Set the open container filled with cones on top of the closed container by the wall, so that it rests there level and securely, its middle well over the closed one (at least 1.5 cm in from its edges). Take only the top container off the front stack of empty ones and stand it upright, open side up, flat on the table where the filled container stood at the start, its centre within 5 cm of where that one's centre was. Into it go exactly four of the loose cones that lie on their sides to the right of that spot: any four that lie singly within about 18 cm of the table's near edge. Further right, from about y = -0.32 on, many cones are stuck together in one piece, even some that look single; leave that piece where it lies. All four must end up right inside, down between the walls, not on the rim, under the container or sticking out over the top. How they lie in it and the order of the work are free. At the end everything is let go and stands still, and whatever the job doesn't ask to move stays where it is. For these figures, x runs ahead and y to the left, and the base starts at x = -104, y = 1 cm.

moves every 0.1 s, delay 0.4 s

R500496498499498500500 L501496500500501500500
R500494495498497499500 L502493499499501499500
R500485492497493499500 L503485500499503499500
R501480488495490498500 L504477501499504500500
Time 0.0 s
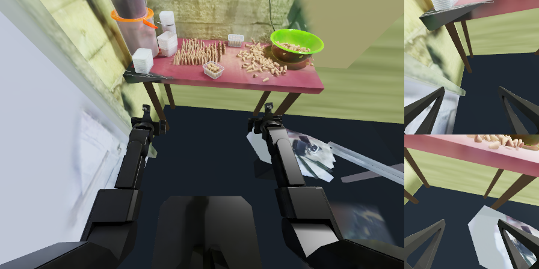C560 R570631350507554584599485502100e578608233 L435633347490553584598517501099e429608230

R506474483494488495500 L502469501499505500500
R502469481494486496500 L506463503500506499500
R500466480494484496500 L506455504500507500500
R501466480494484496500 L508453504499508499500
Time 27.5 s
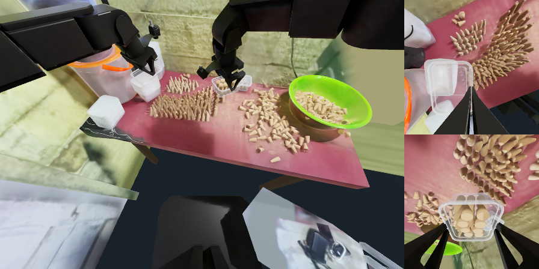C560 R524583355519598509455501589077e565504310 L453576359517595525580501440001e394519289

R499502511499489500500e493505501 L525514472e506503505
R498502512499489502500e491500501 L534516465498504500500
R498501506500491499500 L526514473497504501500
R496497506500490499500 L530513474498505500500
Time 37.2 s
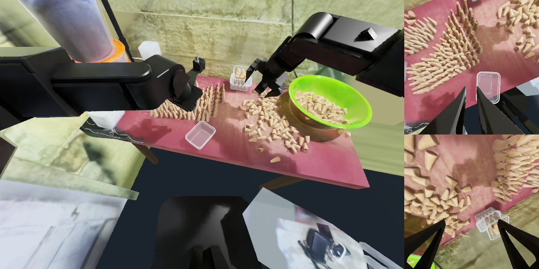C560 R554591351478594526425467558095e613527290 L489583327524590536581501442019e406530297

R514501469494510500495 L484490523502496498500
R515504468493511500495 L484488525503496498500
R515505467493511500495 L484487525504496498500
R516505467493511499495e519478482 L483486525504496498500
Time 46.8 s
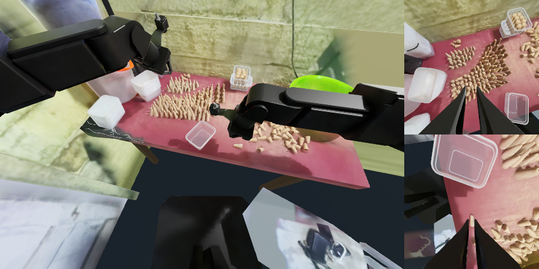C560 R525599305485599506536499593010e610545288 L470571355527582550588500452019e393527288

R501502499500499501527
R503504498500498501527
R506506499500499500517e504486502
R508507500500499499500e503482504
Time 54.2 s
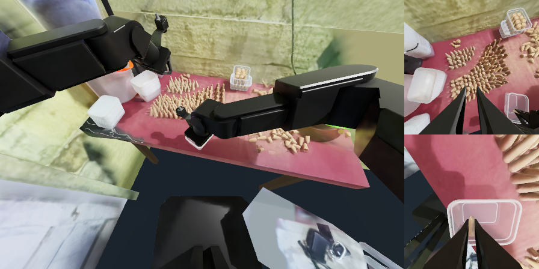C560 R495610307487598512564499577011e574543306 L469571355527582550588500452019e393527288

R494505496
R494502497
R493500497
R493498497500499501509
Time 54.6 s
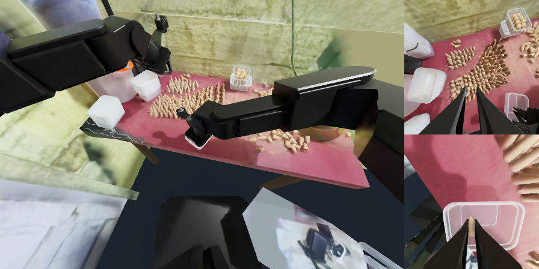C560 R496613307487599511564499577011e574544306 L469571355527582550588500452019e393527288

R493498496500499501509
R493498496500498501507
R493498496
R495498497
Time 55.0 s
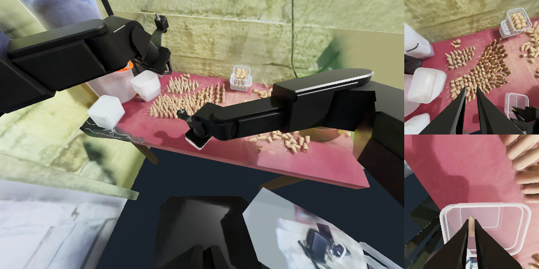C560 R496614307487599511564499577012e573545306 L469571355527582550588500452019e393527288

R497498498
R499499499
hold
hold
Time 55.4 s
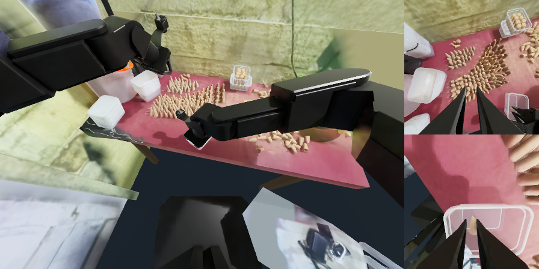C560 R494614307487598511563500578018e573545306 L469571355527582550588500452019e393527288

hold
R500491500
R500484500
R499468500
R499455503
R510461502501493502518
R524474499501487501518
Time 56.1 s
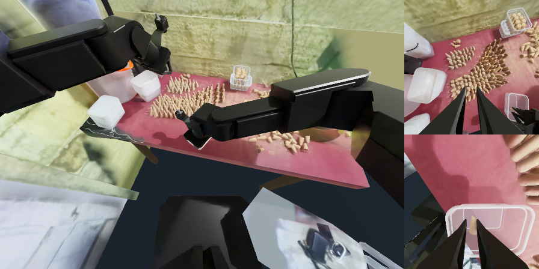C560 R495613306488599511563500578018e573543307 L469571355527582550588500452019e393527288

R541489499500487500511
R548495502500487499500
R534499501500492499500e533481491
R532499500500492499500e530481490
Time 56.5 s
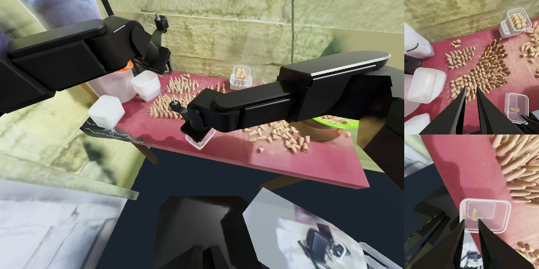C560 R494600305485598510555500583029e575537308 L469571355527582550588500452019e393527288

R536498498500486499500
R533498501500492499500
R537499505501493498500
R535498500501486500500
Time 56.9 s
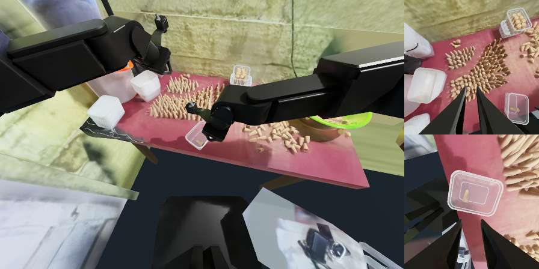C560 R508599303483598506536500593035e592530303 L470571355527582550588500452019e393527288

R531498504502493499500
R536498507502494499500
R535498501501486500500
R532498505502493499500e525493482
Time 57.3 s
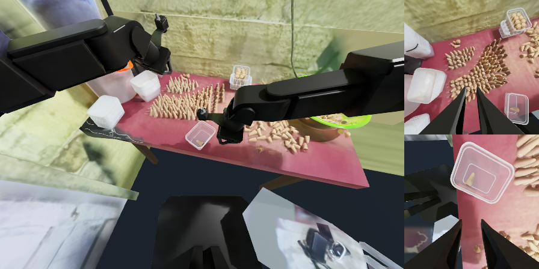C560 R518600300482598501515502599035e601525299 L469571355527582550588500452019e393527288

R537499508502495498500e527494479
R536499503501488500500
R531500505501494499500
R534499508502495498500
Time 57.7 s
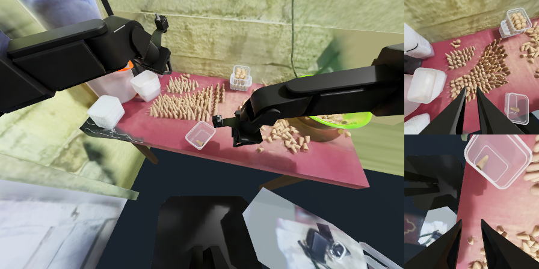C560 R530599300482598499501501600035e610521293 L469571355527582550588500452019e393527288

R536499504502487499500
R533499505501493499500
R532499508501496499500
R527499504501492500500
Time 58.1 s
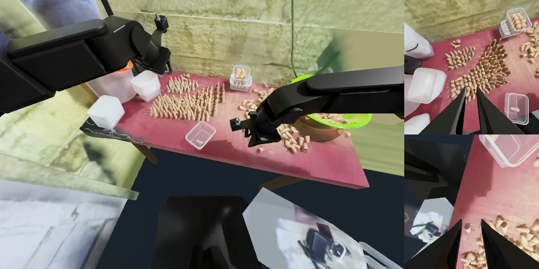C560 R540600298482598496482501598035e618518287 L470571355527582550588500452019e393527288

R529499505502494499500
R522499506502498498500
R516501505501499499500
R515503504501498500500e508504491
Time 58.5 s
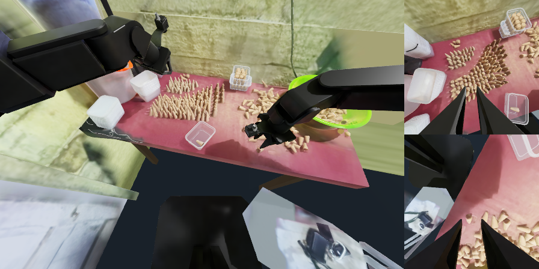C560 R548600297482598493468501595035e621516283 L469571355527582550588500452019e393527288

R516504505e509505490
R513504504501501500500
R511502503
R507503503
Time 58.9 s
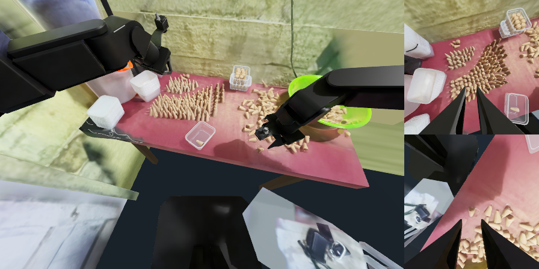C560 R555601297484598492459501591035e624516280 L469571355527582550588500452019e393527288

R507506503
R506507503
R505505503
R505502504
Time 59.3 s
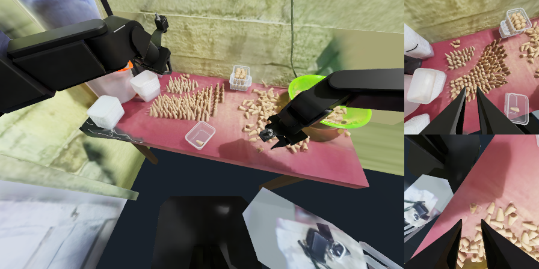C560 R557603297484598492458501591035e625517279 L469571355527582550588500452019e393527288

R504500503
R504499504
R504499504
R504499504
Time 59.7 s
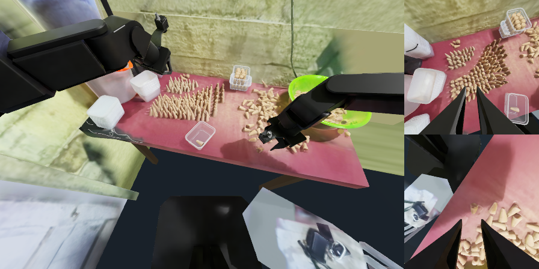C560 R558605297484598491458501591035e625518278 L469571355527582550588500452019e393527288

R504499504
R504499503
R504499501
R502500501
hold
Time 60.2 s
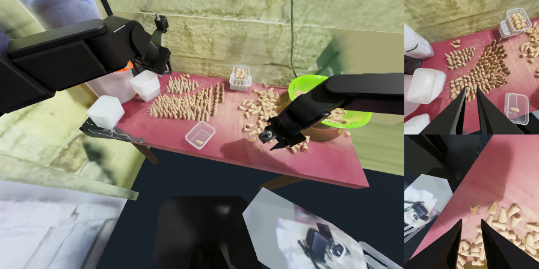C560 R558605298484598492458501591035e626518278 L469571355527582550588500452019e393527288

hold
hold
hold
R498502499500501500500
